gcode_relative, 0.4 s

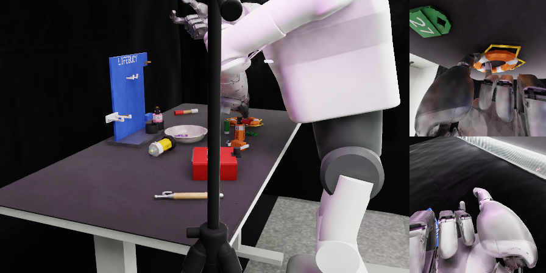R 473 -62 443, 22 86 46, -62 -25 75, 39, tips -54 -71 197, -49 -119 197, -28 -78 95, -8 -81 90, 11 -88 80. L 279 -241 18, -9 -23 -97, 40 -90 18, 17, tips -46 86 188, -47 115 190, -28 84 91, -7 86 85, 10 93 75. Camera -27 1183 391, 30 -91 -28, -95 -31 0

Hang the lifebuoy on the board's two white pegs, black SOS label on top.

T1 G91 G1 X0.0 Y0.0 Z0.0 A0.0 B0.0 C0.0 S41.6
T2 G91 G1 X3.3 Y7.8 Z36.1 A0.2 B5.2 C5.1 S0.0
T2 M100 (thumb) 0.7 1.3 -0.6
